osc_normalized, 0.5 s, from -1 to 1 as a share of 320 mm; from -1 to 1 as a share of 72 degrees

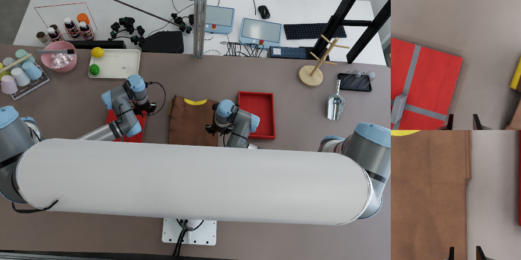R 412 -121 81, 1 1 -100, -1 -100 -1, 35. L 489 269 124, 0 0 -100, 24 -97 0, 30. Camera -140 -2 1443, 39 0 -92, 4 -100 2

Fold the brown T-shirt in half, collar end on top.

[0.005, -0.009, -0.119, 0.000, 0.000, 0.000, 0.20, 0.000, 0.000, 0.000, 0.000, 0.000, 0.000, 0.31]
